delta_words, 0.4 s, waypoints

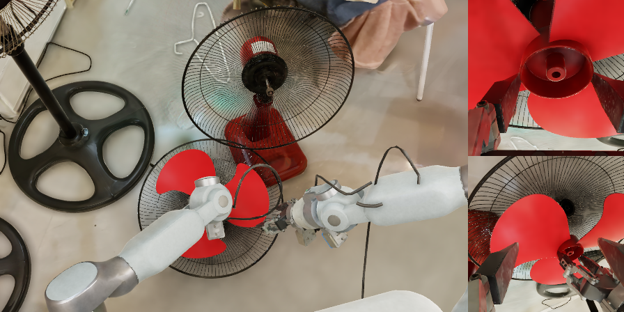R 89 1203 368, -47 86 20, -69 -21 -69, 76. L -77 1293 451, -8 93 36, -98 0 -20, 64. Camera 1433, 0 91 41, 100 0 0

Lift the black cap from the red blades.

R left 53 down 37 near 12 tipaway 3 cw 6 tipright 5 open 1 L left 44 up 36 away 13 tipaway 1 cw 4 tipright 1 close 41
